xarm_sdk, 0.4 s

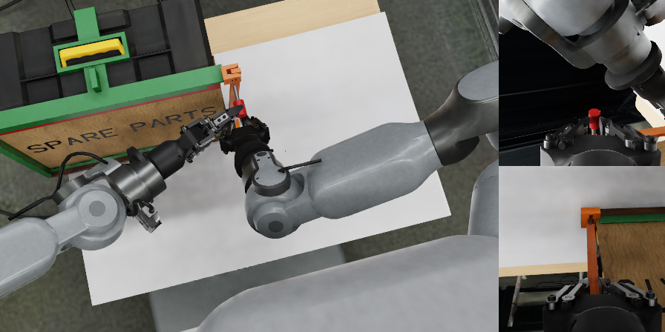R 450 -55 157, 74 3 -67, -1 100 3, 16. L 394 -50 336, 41 -88 -23, 1 26 -97, 16. Camera 120 1 1197, 20 -5 -98, -25 -97 0
right.set_servo_cartesian([449.9, -54.5, 157.1, 177.2, 48.0, 178.3])
right.set_gripper_position(152)
left.set_servo_cartesian([393.8, -50.0, 335.7, -103.6, 6.7, -156.8])
left.set_gripper_position(156)

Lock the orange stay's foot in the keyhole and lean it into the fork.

right.set_servo_cartesian([449.9, -49.6, 158.2, 178.7, 48.0, 179.5])
right.set_gripper_position(0)
left.set_servo_cartesian([394.0, -50.5, 337.5, -103.3, 6.8, -157.0])
left.set_gripper_position(0)
